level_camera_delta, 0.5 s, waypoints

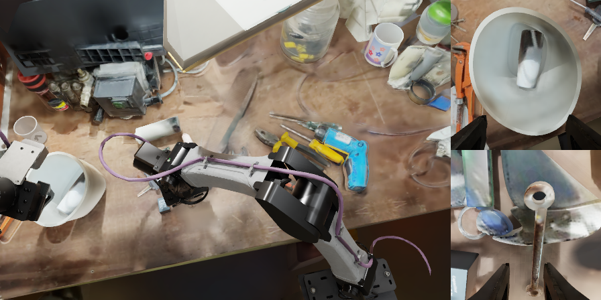R -105 831 290, -7 99 13, 91 1 41, 26. L -369 623 221, 2 92 38, 95 10 -28, 60. Camera 857, 0 90 45, 100 0 0

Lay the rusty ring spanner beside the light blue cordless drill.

R505509503500500500499 L501499500500501500501
